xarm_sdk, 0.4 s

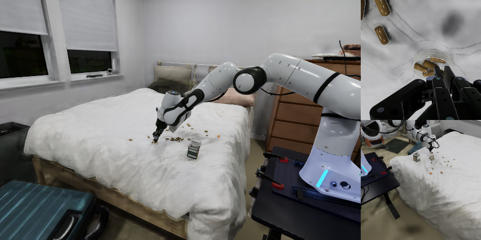R 839 0 45, 37 -1 -93, -19 98 -9, 10. Camera 172 800 564, 49 -80 -35, -84 -53 4
arm.set_servo_cartesian([839.3, 0.4, 45.3, -174.5, 21.0, -167.2])
arm.set_gripper_position(98)

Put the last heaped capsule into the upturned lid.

arm.set_servo_cartesian([842.8, 2.1, 54.3, -174.8, 22.0, -168.1])
arm.set_gripper_position(3)
